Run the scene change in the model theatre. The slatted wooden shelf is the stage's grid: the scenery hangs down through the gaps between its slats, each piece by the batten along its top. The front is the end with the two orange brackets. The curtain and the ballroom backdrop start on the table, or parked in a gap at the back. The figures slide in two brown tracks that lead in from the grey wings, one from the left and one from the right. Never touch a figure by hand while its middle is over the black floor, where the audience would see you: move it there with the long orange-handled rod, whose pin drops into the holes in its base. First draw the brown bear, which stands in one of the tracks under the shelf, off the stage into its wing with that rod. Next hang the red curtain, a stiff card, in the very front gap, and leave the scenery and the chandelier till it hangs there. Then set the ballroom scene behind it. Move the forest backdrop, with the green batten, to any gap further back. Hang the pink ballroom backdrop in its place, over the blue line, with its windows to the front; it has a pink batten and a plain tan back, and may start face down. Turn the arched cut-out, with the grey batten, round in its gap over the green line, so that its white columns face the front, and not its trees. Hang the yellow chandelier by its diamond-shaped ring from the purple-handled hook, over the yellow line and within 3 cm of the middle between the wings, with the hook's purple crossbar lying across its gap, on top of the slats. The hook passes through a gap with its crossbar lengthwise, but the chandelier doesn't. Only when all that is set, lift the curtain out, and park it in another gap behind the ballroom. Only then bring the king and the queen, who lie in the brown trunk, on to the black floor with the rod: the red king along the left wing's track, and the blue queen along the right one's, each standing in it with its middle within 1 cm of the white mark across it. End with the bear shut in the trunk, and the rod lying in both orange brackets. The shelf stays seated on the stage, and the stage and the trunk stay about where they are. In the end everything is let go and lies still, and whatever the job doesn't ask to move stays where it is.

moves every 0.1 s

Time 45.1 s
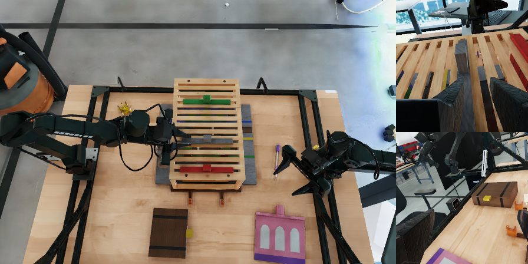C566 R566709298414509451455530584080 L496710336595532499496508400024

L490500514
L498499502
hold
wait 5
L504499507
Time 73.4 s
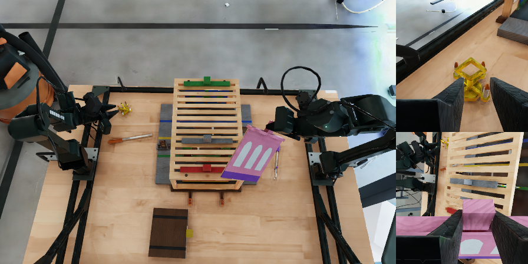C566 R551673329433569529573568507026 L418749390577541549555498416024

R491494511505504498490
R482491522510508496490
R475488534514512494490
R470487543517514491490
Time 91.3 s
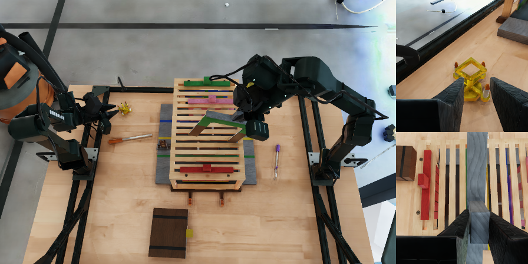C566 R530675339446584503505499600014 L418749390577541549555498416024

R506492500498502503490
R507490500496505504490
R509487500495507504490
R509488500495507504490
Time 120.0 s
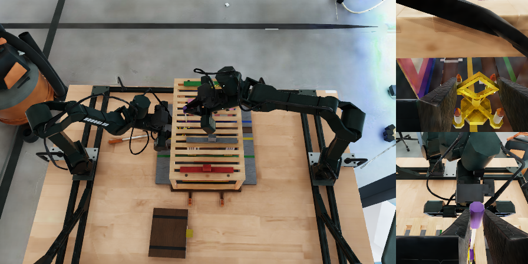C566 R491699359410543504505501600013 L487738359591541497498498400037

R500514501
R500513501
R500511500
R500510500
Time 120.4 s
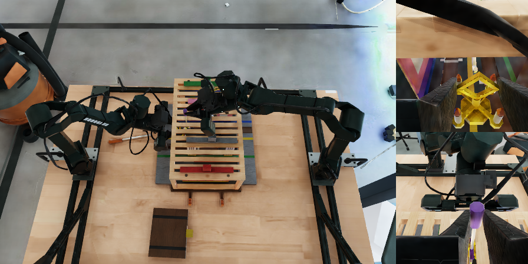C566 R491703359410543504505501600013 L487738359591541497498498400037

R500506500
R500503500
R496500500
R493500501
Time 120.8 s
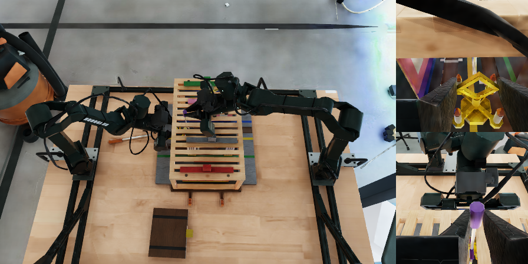C566 R490704359410543504504501600013 L487738359591541497498498400037

R493500500
R494500499
R494500500
R495499500
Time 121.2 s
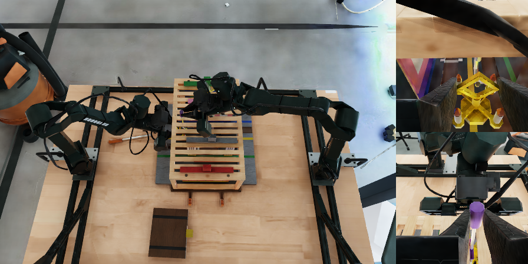C566 R487704359410543504504501600013 L487738359591541497498498400037

R496499501
R496500500499500501490
R496499500
R496500500
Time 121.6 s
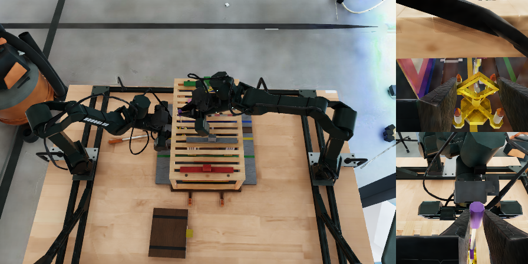C566 R486704359409542504505501600013 L487738359591541497498498400037

R496499499
R498498501
R498497500
R498495500
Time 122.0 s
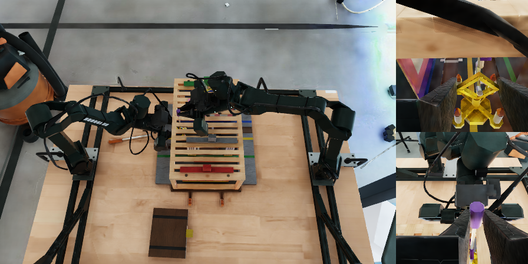C566 R485703359409542504505501600013 L487738359591541497498498400037

R499495501
R499494500
R500496500
R500498499
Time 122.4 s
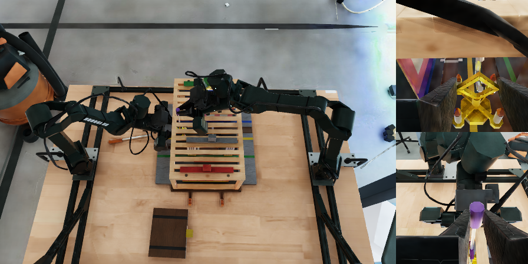C566 R484701359409542504505501600013 L487738359591541497498498400037

hold
hold
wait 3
L500500500499500500521
L500499501500499500521
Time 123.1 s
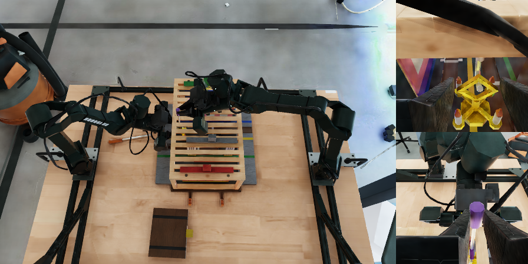C566 R485701359409542504505501600013 L487738359591541497498498400049

L500500500500500500515
hold
hold
hold
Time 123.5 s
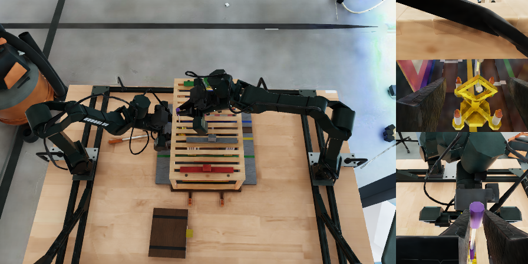C566 R485701359409542504505501600013 L487737359591541497498498400057

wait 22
R504500500
R509498501
R512495500
R513493500
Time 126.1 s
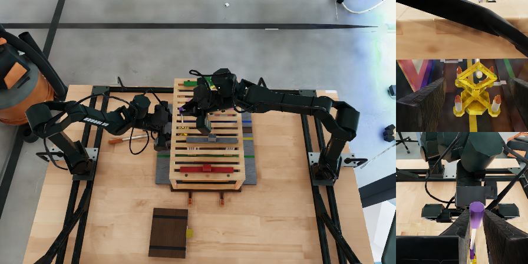C566 R487700359409542504505502600013 L487737359591541497498498400057

R514494500
R510496500
R510496500501503499490
R512495500500506499490
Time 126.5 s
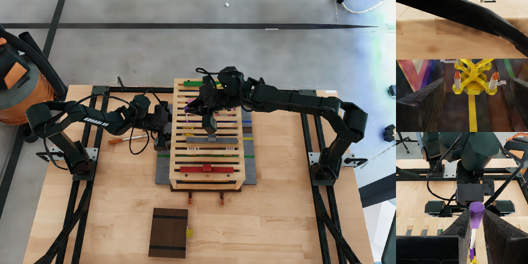C566 R492697359410542506507501600013 L487737359591541497498498400057

R514494500500508500490
R510495501500506500490
R507499500500510500490
R507500501499516500490
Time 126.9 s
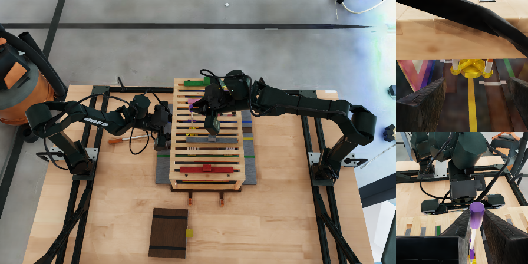C566 R496696359411542517520501598013 L487737359591541497498498400057

R509500502499520500490
R509500501499520500490
R509500501500520501490
R508501501500520501490
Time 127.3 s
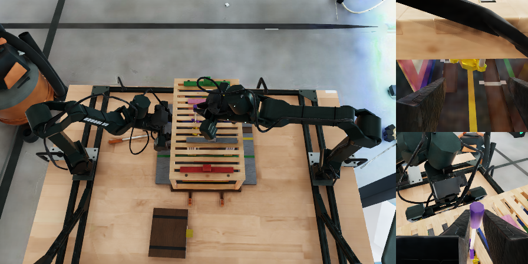C566 R499696359418542538543501590013 L487737359591541497498498400057

R509501501500520500490
R509500500500520500490
R509499501499520500490
R509500501499520500490
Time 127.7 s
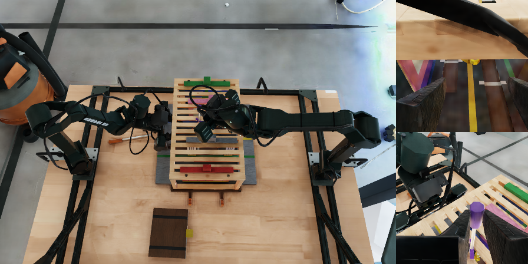C566 R503695359433542562568501573013 L487737359591541497498498400057

R509501500499519500490
R509500500500519500490
R509500501500519501490
R509500501500518501490
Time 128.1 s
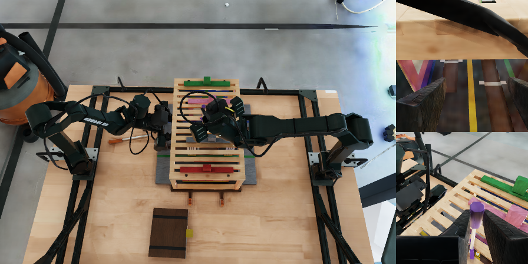C566 R506696359452542577585501553013 L487737359591541497498498400057

R506500501500512500490
R505500500500511500490
R505500500500512500490
R506500500500513500490
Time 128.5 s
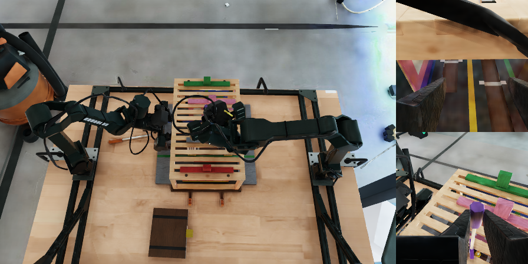C566 R509695359465542584593501537013 L487737359591541497498498400057

R506499500500512500490
R505501500500510500490
R505500499500510500490
R504501500500509500490
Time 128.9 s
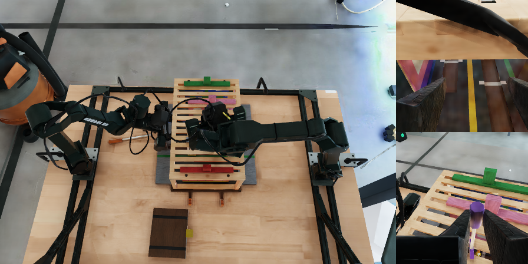C566 R511695359478542588597501523013 L487737359591541497498498400057

R505500500500510500490
R504500500500510501490
R505499500500510500490
R504499500500509500490
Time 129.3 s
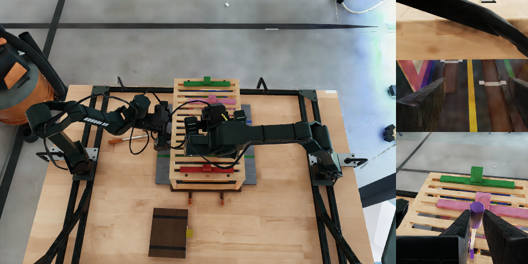C566 R512695359491542590600501510013 L487737359591541497498498400057

R503501500500506500490
R501504500
R500505500
R501503500
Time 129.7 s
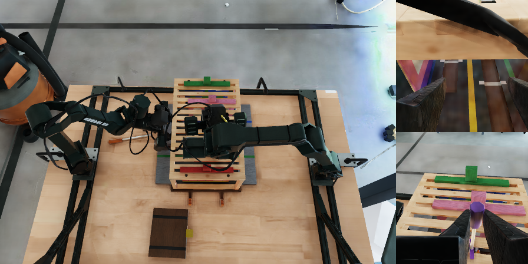C566 R513696358494541591600502506013 L487737359591541497498498400057

R500501500500500500519
R500502500499500499519
R500502501500500499516
hold
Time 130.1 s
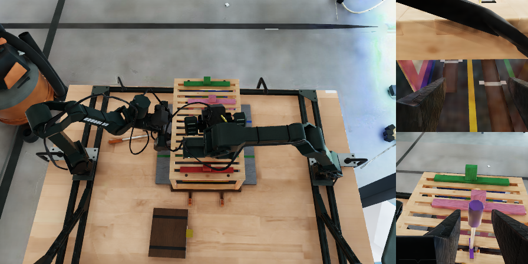C566 R513696358494542591600501506030 L487737359591541497498498400057

hold
hold
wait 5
R500499497499500501500
R501498495
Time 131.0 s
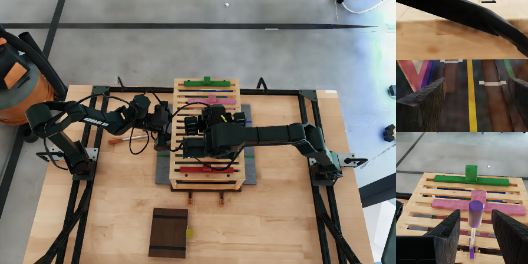C566 R513696358494542591600502506030 L487737359591541497498498400057

R501497494500500502500
R501498494
R500499495
R500498496499500501500
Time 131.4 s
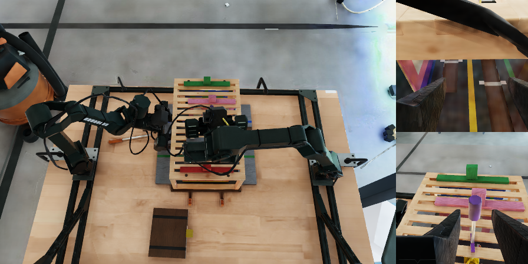C566 R513695356493541591600504506030 L487737359591541497498498400057

R500499497
R500499496500500502500
R501498496
R501499496500500501500
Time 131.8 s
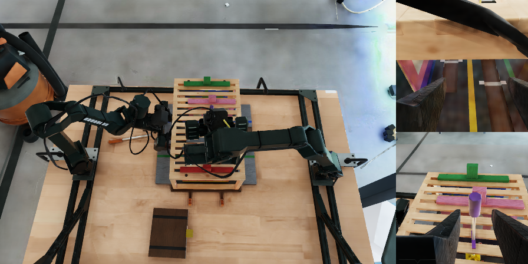C566 R513695354492541591600505506030 L487737359591541497498498400057

R501498497
R500499497499500501500
R500498497
R500499496500500502500
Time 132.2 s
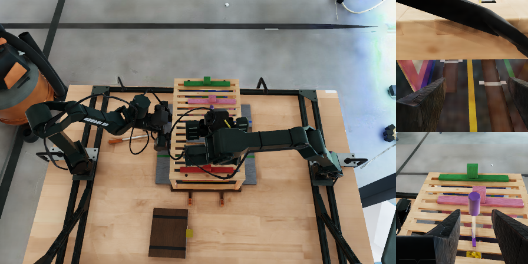C566 R513694353492542590600507506030 L487737359591541497498498400057

R501498496
R500499496
R500499498
hold
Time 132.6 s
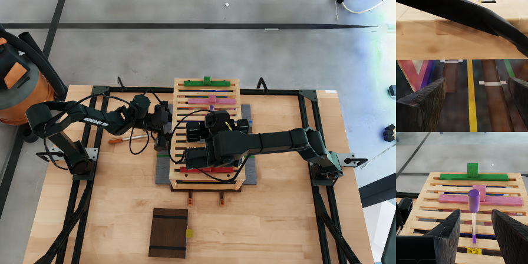C566 R514693352491541591600507506030 L487737359591541497498498400057

hold
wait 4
R505502501497500499500
R517505501491499494500
R533510500483497489500
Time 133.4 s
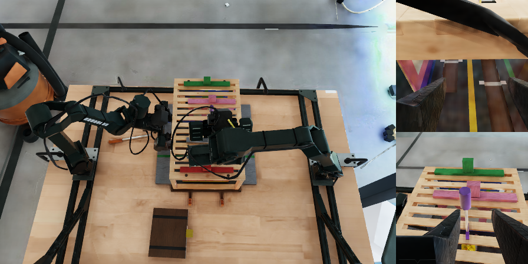C566 R518694352493549587600503506030 L487737359591541497498498400057

R544513496478494485500
R547516493477492485500
R541515491480492489500
R527511492486494494500
